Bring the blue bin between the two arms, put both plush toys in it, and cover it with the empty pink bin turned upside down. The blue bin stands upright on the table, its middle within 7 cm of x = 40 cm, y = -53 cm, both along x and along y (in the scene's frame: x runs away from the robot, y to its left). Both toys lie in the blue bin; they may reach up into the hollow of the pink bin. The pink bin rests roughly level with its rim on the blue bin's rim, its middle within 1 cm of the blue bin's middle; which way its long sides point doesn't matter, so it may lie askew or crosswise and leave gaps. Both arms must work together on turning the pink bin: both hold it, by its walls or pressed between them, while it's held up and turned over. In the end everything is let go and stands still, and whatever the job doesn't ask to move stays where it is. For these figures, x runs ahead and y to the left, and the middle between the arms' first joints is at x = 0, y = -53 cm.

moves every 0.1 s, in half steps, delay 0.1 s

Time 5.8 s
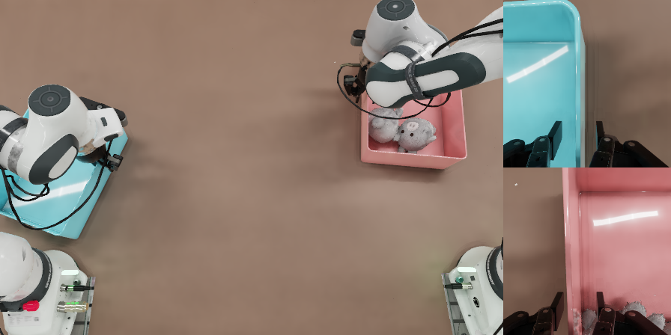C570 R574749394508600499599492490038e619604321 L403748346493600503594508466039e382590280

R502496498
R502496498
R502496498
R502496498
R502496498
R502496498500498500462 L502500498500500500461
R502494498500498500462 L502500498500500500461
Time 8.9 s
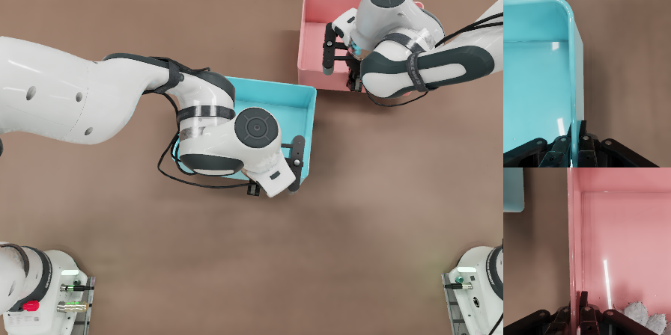C570 R563740402503600507507492599003e623605323 L503738335502599511483511402003e406604309

R474558528500488506497 L540570510494512502497
R478556524500494506497 L520566510494508502497
R480538526500498506497 L518546510496506500497
R482522526502500506497 L520530508
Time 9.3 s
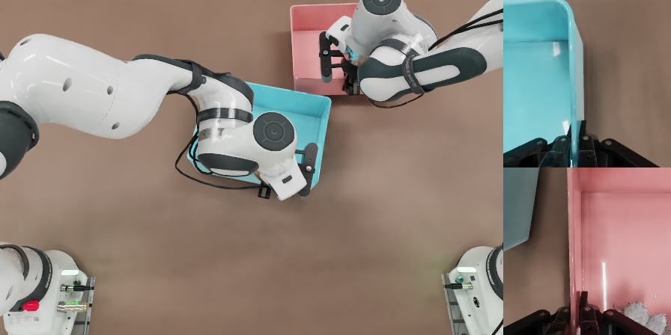C570 R562748403502600507498493600003e622608328 L507746335500600508478508403003e412610314

R482510526502500506497 L522518506
R484506524 L522514506
R484506522 L520514504
R484508522 L520516504
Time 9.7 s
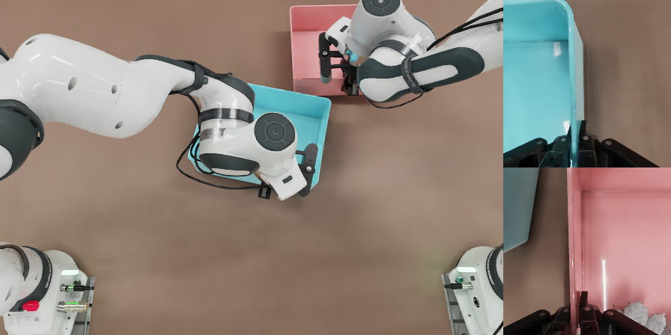C570 R561748404502600507498493600003e622609329 L508746336500600509478509403003e413611315

R486508518 L516516504
R492508512 L512516502
R496506508 L508512502
L504506500
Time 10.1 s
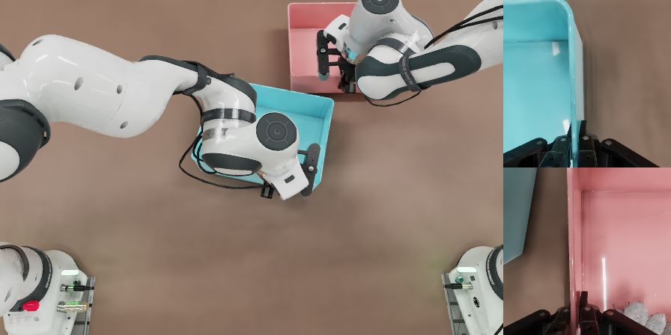C570 R559749406500600507499493600003e622611331 L510747336502600508477508403003e414612316

L502506500
L502506498
L500506498
L500506498
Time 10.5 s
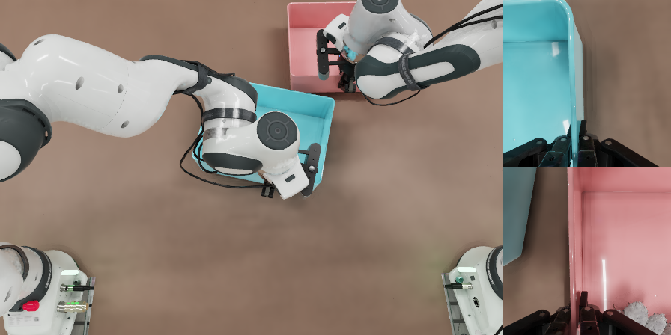C570 R559749406500600508498492600003e622611331 L510748336502600508476508403003e414612316

L500506498
L500506498
L500506498
L500506498
L500506498
R500498498500500500540 L500504498498500500540
R500498498500500500540 L500504498498500500540
R500474496500500500540 L500476498498500500540
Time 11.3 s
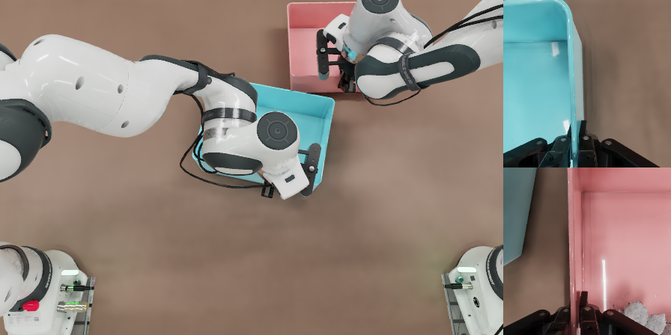C570 R559749407499600508498492600016e622611331 L510748336502600508475508404017e414612316

R504452490500500498539 L498446498500496500526
R506414484498502498526 L492394500500496500513
R510382476496502498513 L482350498
R530374476494512498500 L442332519500492500500
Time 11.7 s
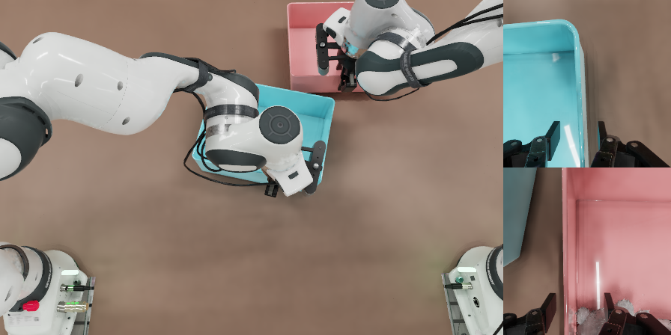C570 R558742408499599510497490599055e623609328 L513743337504600506474507404043e413611316

R548380479492520498500 L406330539502490498500
R554416481492538500500 L361368562500488490500
R552452479490552500500 L325412576500484486500
R544482477488564502500 L307448582500482480500
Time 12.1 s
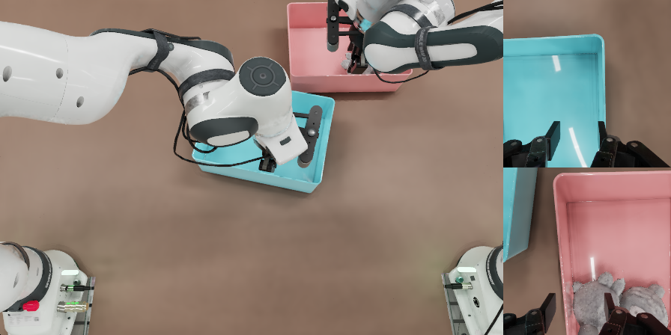C570 R563724411500599511510489599056e625602319 L506719346513599502477505403043e400600306

R538496476488572504500 L303468582500480476500
R536500480488574504500 L307474580500478474500
R536498482488576504500 L313472578500476474500
R534498484488576504500 L319470576500476474500
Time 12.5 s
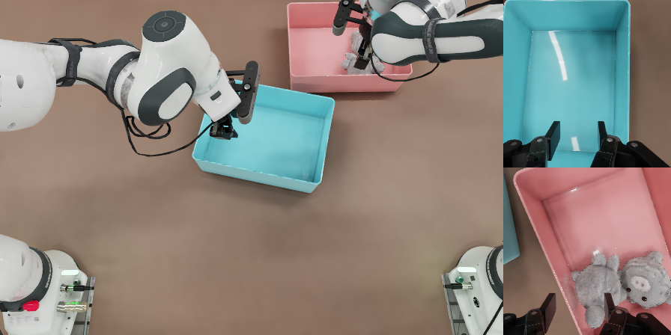C570 R569724412501600508543492590056e626601318 L482715362531595499484504401043e389593293

R532496486490574504500 L327466576498476472500
R532494488490574502500 L335464572494478472500
R530494488490574502500 L341464568490480470500
R530494490488576504500 L355462562490482472500
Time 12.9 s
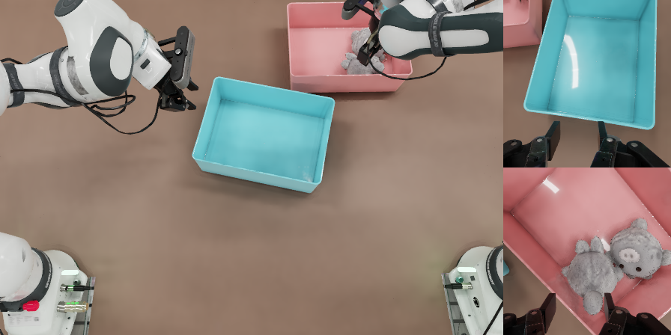C570 R575724413501600506571495570056e627601318 L457711379545589501494505400043e385591287

R532494492488576504500 L369462556490484474500
R536494494488574504500 L402462541490488478500
R538496496490572504500 L430462529492490482500
R522498490490552504500 L468470510494492486500
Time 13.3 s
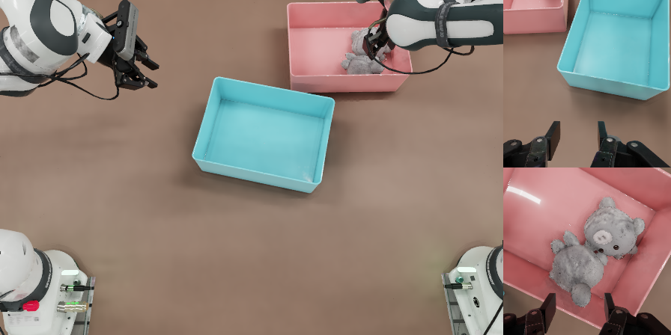C570 R582724416501600504591497541056e628601319 L437708390553584502500502400043e381591288

R506498484490532504500 L494478496494494490500
R492498478492518502500 L508484484494496492500
R488496476492512502500 L512486482494496492500
R488496476492510502500 L510488482494496492500
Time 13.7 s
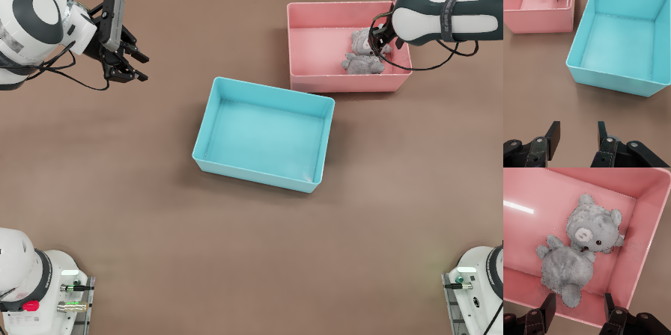C570 R584724417501600503595498532056e628601319 L435707391555584502501502400043e380591289

R490496478492510502500 L510488482494496492500
R494496482494508502500 L506488484496498496500
R498496488496504500500 L500490488
R500496494 L498490492
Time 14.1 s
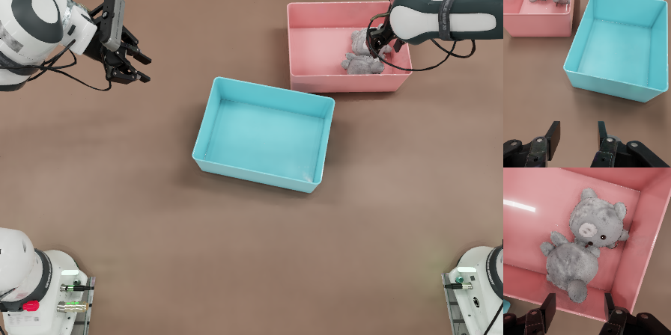C570 R583724414500600500596500528056e628601319 L437707390557582501501500400043e380591289

R500498496 L496492494
L496494494
L498496494
L498500494
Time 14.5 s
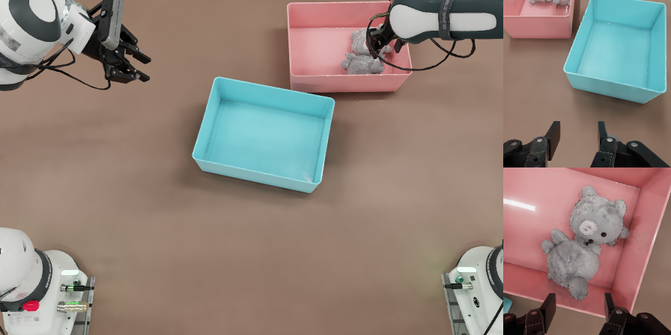C570 R583724414500600500596500528056e627601318 L437706390558582501501500400043e380590288

L498504494
L498504496
hold
hold
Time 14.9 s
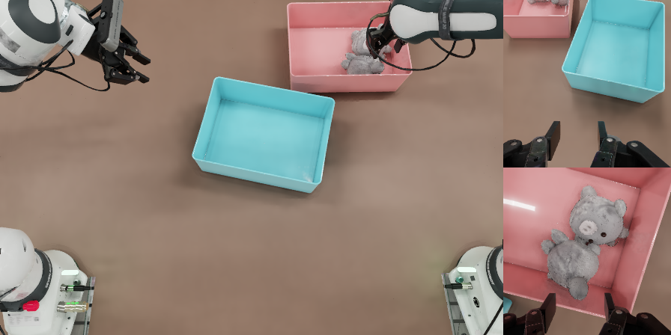C570 R583724414500600500596500528056e627601318 L436706389557582501501500400043e380590287

hold
hold
R496530498
R490558496
R490578498
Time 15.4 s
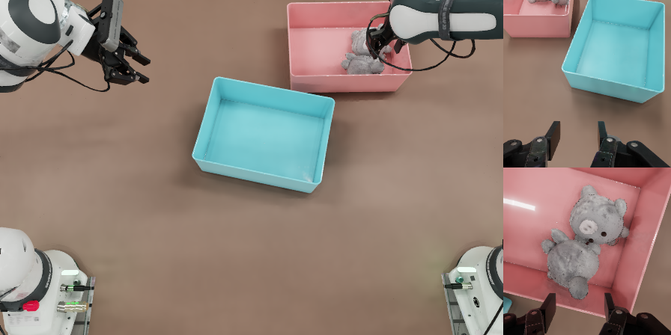C570 R583724413500600499596500528056e627601319 L436706389557582501502500400043e380590287

R490590506
R494590512
R498582516
R500558516
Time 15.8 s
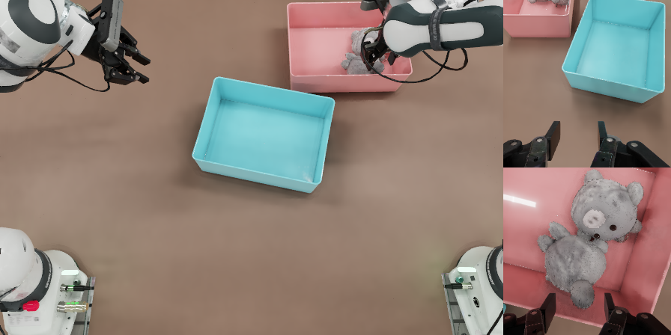C570 R581736411499600497596501527056e626604323 L436706389557582501502500400043e380590287

R500536516
R500518516506498498500
R500510516506498498500
R500508516506498498500
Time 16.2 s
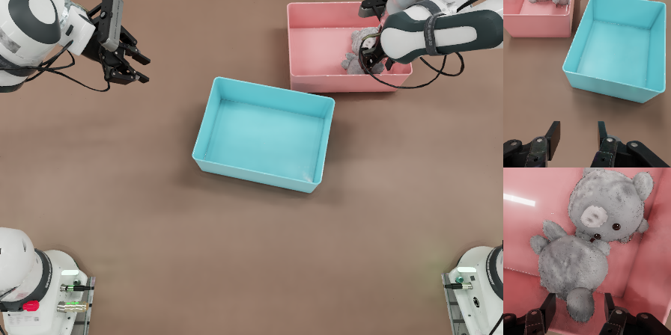C570 R581740412499600497596501527056e626606326 L436706389557582501502500400043e380590287

R498510512
R498510510
R498510506
R500506504
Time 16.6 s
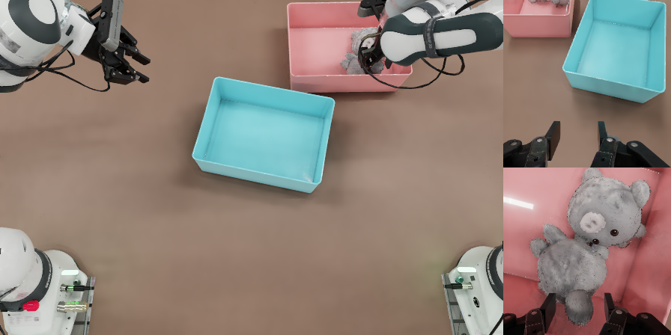C570 R581740413500600500596500528056e626606326 L436706389557582501502500400043e380590287

R500504504
hold
hold
hold
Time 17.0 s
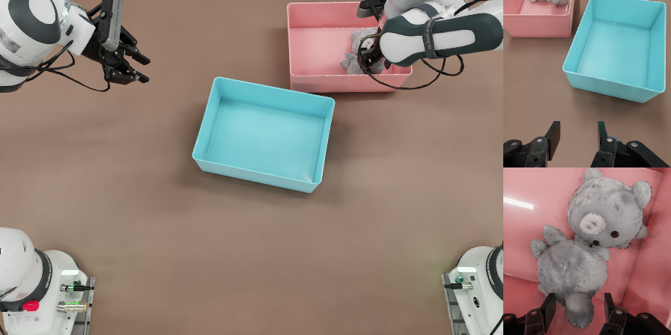C570 R581741413500600500596500528056e626606327 L436706389557582501502500400043e380590287

hold
R502498500500500500460
R502498500500500500460
R502498498500500500461
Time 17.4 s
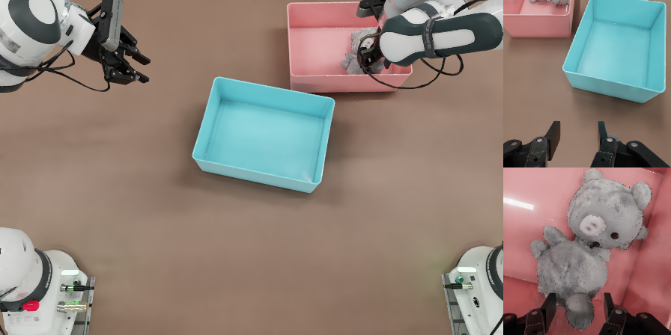C570 R581741414500600500596500528040e626606327 L436706389557582501502500400043e380590287

R502500498500500500476
R498500494500500500486
R494500492498500500492
R492500492
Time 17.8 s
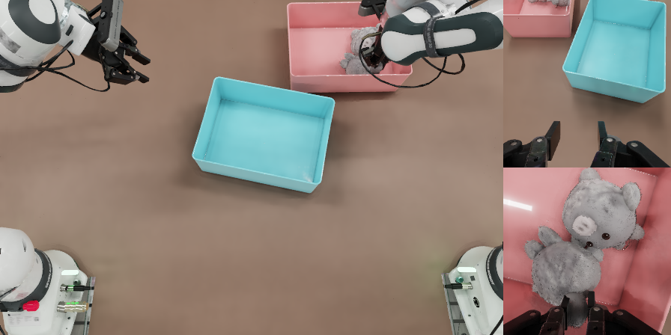C570 R582741415500600500596500528019e626606327 L436706389557582501502500400043e380590287

R492500492
R494500492
R494500492
R498500494
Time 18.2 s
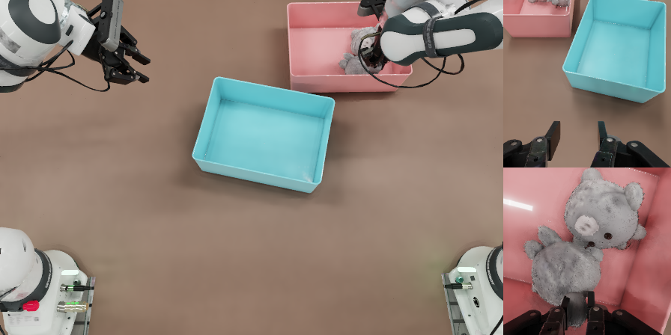C570 R581741414500600500596500528018e626606327 L436706389557582501502500400043e380590287

R500502494
R502502496
R504500496
R504498496
R504468498
R502440498
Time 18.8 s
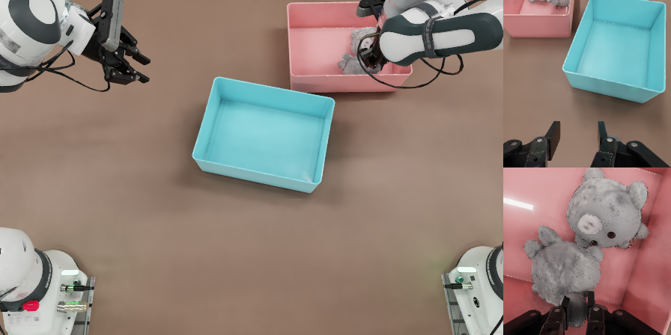C570 R581741414500600500596500528018e626606326 L437706389557582501502500400043e380590287

R502388498
R502344498
R478318484502494502500
R454312469504488504500
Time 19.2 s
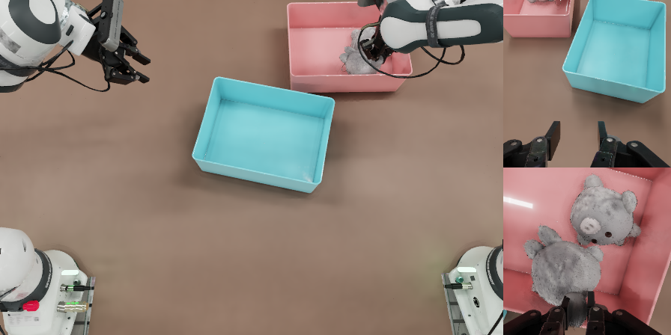C570 R580726413502600498596499527018e626602321 L437706389557582501502500400043e380590287

R413358447504470504500
R383408429504456504500
R359454418502444504500
R349482416500438504500
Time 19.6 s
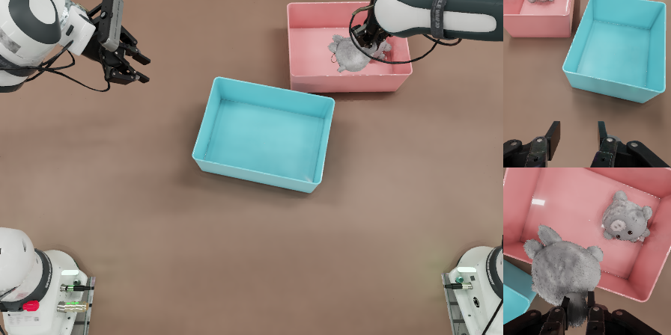C570 R563708404501600500590499543018e624597311 L437706389557582501502500400043e380590287

R351490420500432504500
R353492426500430502500
R353492434500428502500
R351492442502428502500
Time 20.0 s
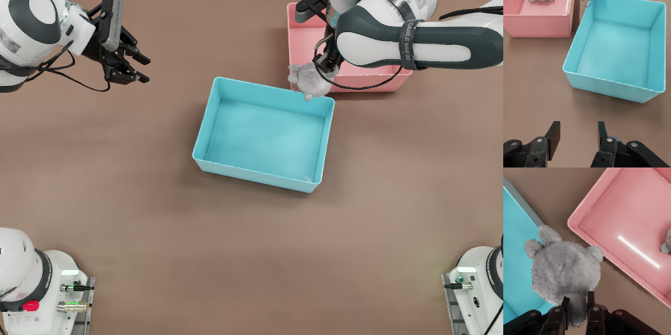C570 R539708387501600499571501571018e619598309 L437706389557582501502500400043e380590287

R347494446502428502500
R345496448502430502500
R343506448502434502500
R343518450502438502500
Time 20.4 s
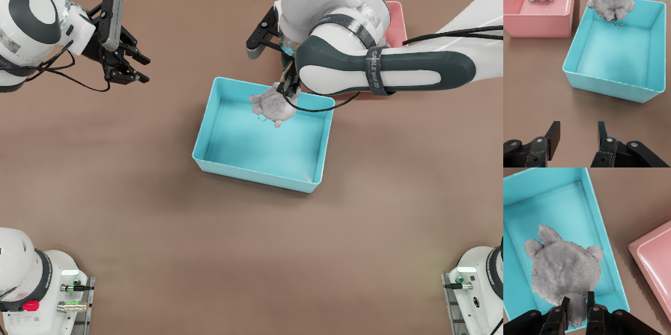C570 R516708374501600499542501591018e611602312 L436706389557582501502500400043e380590287

R376560469502456502500
R408598487502472502500
R448622509500486502500
R472628528502494502500
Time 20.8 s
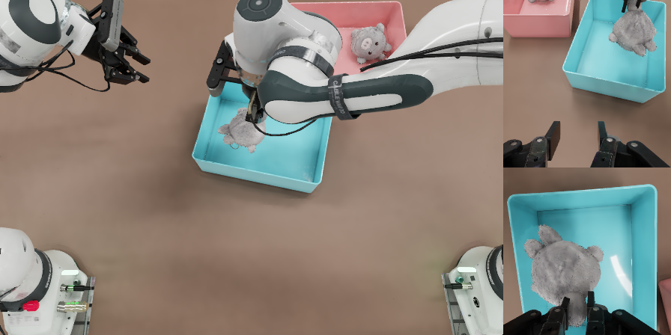C570 R501717365502600498526501597018e603608317 L436706389557582501502500400043e380590287

R484604534
R486576532506498504500
R484550528506498506500
R484534526508500506500
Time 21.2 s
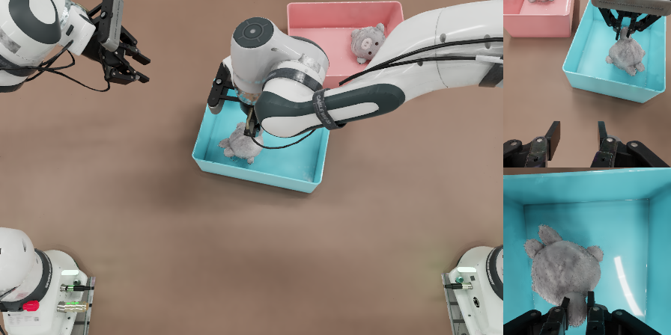C570 R500736366502600496524503597018e598616324 L436706389557582501502500400043e380590287

R486516524508500504500
R488506524508500504500
R488498522508500504500
R488496524508500504500
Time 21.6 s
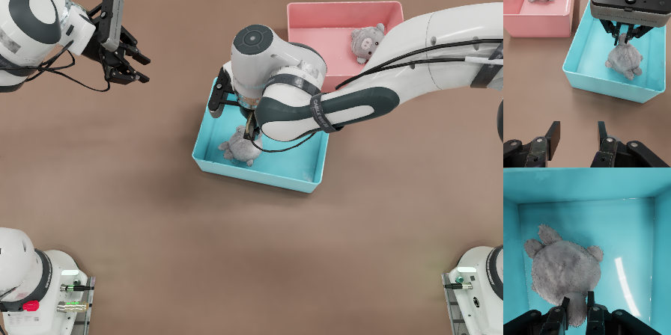C570 R500739366502600496524503597018e597618325 L436706389557582501502500400043e380590287

R488496524508500504500
R488496526508498504500
R490496520506500504500
R494498512
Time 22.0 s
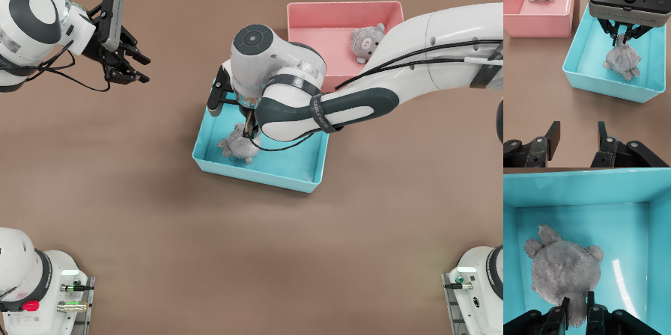C570 R499738368501600499524501597018e597618325 L436706389557582501502500400043e380590287

R496500506
hold
hold
hold
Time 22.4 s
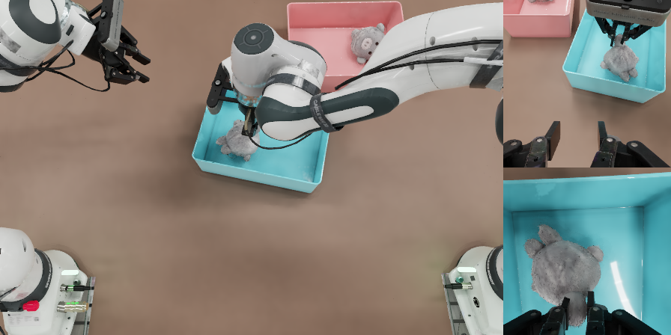C570 R499738369500600500524500597018e597618325 L436706389557582501502500400043e380590287

hold
R500500500500500500540
R500498500500500500540
R502468502500500500540
R504438504500500500540
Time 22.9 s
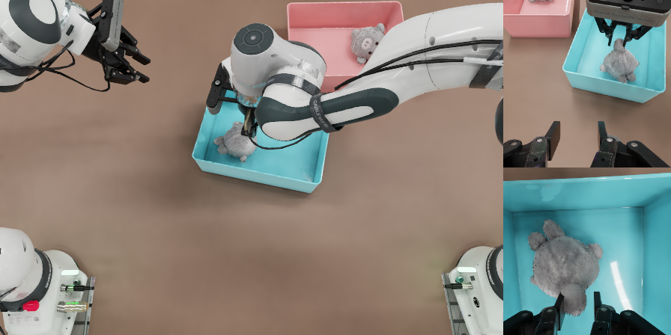C570 R498738369500600500524500597045e597617325 L436706389557582501502500400043e380590287

R536408524498498498540
R570384541498496498528
R613400567496492498515
R643428586494490498500
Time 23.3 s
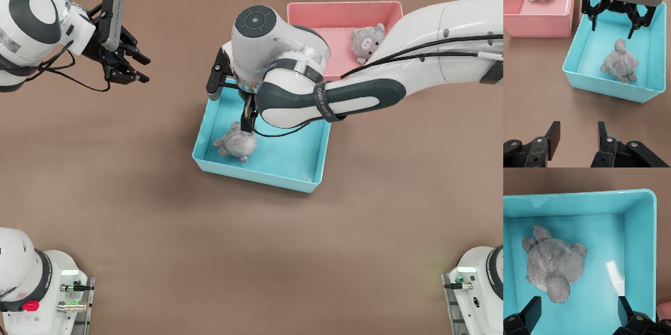C570 R502726378499600503524497597085e601614324 L436706389557582501502500400043e380590287

R663462590492490498500
R667484586490488498500
R661490582490488498500
R655488582492486500500
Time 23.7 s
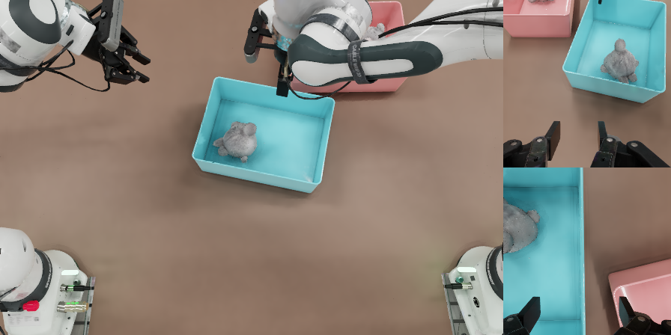C570 R525722397501600503521497598086e611610325 L436706389557582501502500400043e380590287

R649484582494486500500
R647482582494486502500
R645480582494486502500
R643478584494486502500
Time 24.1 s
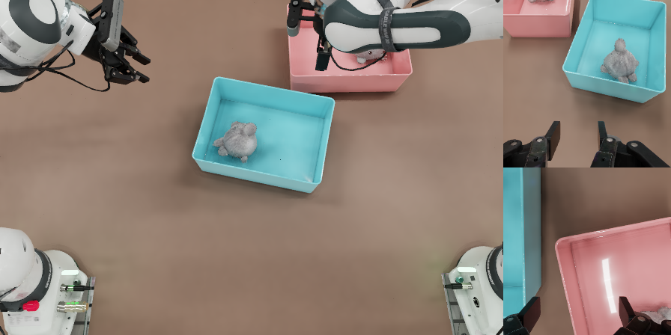C570 R547722415502600503515497599086e619609328 L436706389557582501502500400043e380590287

R639478588494488504500
R635478592492488504500
R627490589490488504500
R619502591490488506500
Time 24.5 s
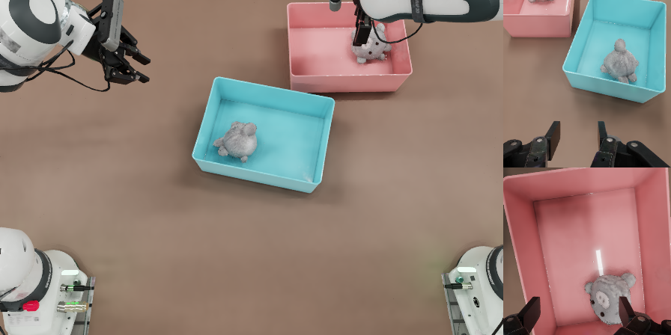C570 R571719432503600504511496599086e625611332 L436706389557582501502500400043e380590287

R579536565490490506500
R546562539490494508500
R512554512490494508500
R492532500494494506500
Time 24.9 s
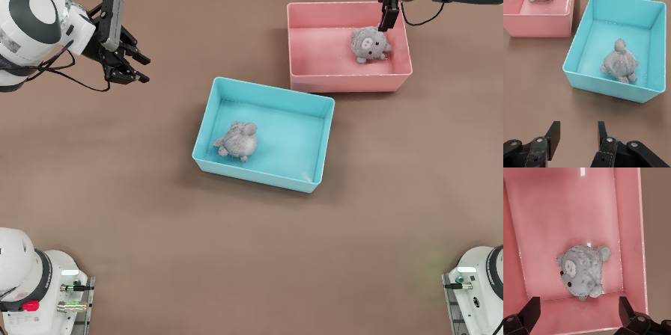C570 R583725441503600501509498600086e629615337 L436706389557582501502500400043e380590287

R488508496496494506500
R490492496498494504500
R492488494498494504500
R494490494498494504500
